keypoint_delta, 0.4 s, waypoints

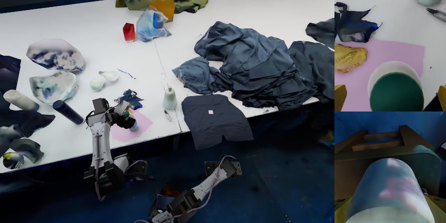R -76 1163 -152, 1 100 0, -76 0 65, 70. L -250 726 380, 31 79 52, 86 0 -51, 93. Camera 905, -1 87 49, 100 2 0

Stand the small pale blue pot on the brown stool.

R500505499472501526533501474 L507522507502501497493504498
